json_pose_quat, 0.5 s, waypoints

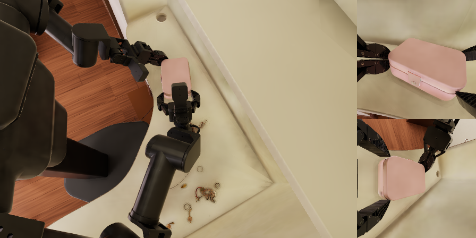R 356 171 66, 1 79 -62, 100 -1 0, 104. L 323 331 53, 72 17 -68, -59 -36 -72, 0. Camera 323 -175 876, 3 28 -96, 99 -11 0
{"right": {"position": [0.356, 0.171, 0.066], "rotation": [0.307, -0.640, -0.631, -0.312], "gripper": 0.104}, "left": {"position": [0.323, 0.331, 0.053], "rotation": [0.288, -0.775, 0.487, -0.282], "gripper": 0.000}}

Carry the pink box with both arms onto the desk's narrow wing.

{"right": {"position": [0.349, 0.210, 0.043], "rotation": [0.349, -0.549, -0.712, -0.266], "gripper": 0.091}, "left": {"position": [0.284, 0.346, 0.033], "rotation": [0.321, -0.830, 0.381, -0.249]}}
